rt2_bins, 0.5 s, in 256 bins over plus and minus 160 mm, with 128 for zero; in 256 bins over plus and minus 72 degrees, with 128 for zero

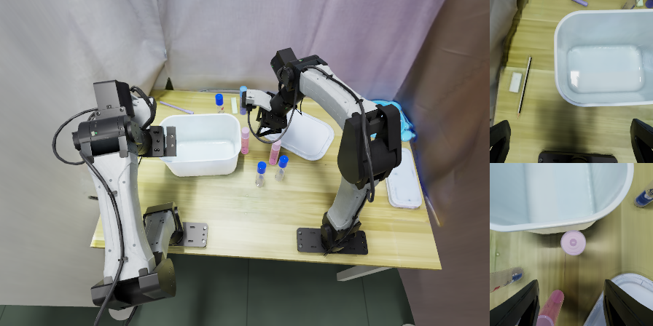R 298 -9 154, -6 48 -87, 100 1 -7, 54. L 162 260 252, 49 4 -87, 8 -100 0, 98. Camera -187 26 833, 47 1 -88, 4 -100 2

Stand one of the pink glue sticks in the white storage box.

0 128 128 119 129 128 127 115 128 128 128 128 128 128 0
